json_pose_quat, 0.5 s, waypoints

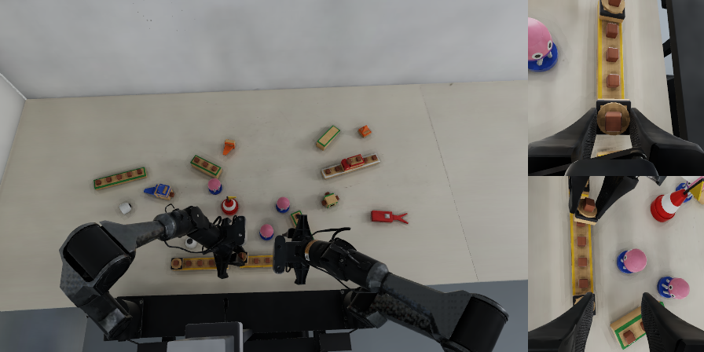R 148 -123 117, 32 38 -87, 95 -8 31, 45. L 137 5 49, -25 -50 -83, -96 4 26, 30. Camera -40 -48 1013, 40 -3 -92, -5 -100 1
{"right": {"position": [0.148, -0.123, 0.117], "rotation": [0.024, -0.689, -0.677, -0.256], "gripper": 0.045}, "left": {"position": [0.137, 0.005, 0.049], "rotation": [0.280, 0.685, -0.666, 0.090], "gripper": 0.030}}

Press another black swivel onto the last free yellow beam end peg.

{"right": {"rotation": [0.024, -0.690, -0.677, -0.256], "gripper": 0.046}, "left": {"position": [0.135, 0.002, 0.043], "rotation": [0.280, 0.685, -0.667, 0.091], "gripper": 0.000}}
